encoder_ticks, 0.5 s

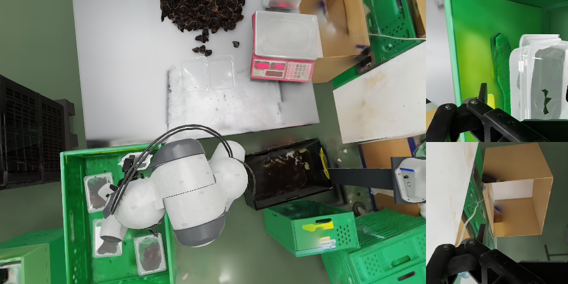R joints 3 -63 9 -161 4 126 7, 346 -446 395, 46 0 -89, 1 100 1, 88. L joints 71 6 34 -152 -58 119 62, 59 856 92, 73 -5 -68, -68 -2 -73, 88. Camera 37 617 1165, 10 -9 -99, -1 -100 9
2079,1328,2150,220,2093,3476,2124,88,2859,2114,2429,314,1384,3403,2750,88

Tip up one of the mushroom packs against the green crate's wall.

2079,1328,2150,220,2093,3476,2124,88,2854,2092,2427,299,1365,3426,2743,88
